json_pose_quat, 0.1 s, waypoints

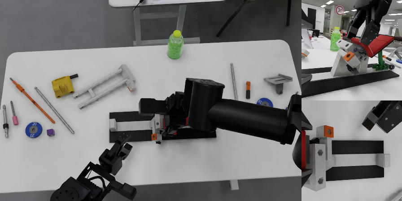R 453 -42 127, 1 27 -96, 100 -2 0, 64. L 409 87 103, 78 -60 -20, -25 0 -97, 75. Camera 154 25 1107, 37 -2 -93, -6 -100 0
{"right": {"position": [0.453, -0.042, 0.127], "rotation": [0.095, -0.708, -0.693, -0.099], "gripper": 0.064}, "left": {"position": [0.409, 0.087, 0.103], "rotation": [0.233, -0.396, 0.666, -0.587], "gripper": 0.075}}

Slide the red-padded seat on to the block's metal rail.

{"right": {"position": [0.454, -0.041, 0.128], "rotation": [0.096, -0.706, -0.694, -0.103], "gripper": 0.023}, "left": {"position": [0.409, 0.087, 0.104], "rotation": [0.231, -0.397, 0.666, -0.588]}}
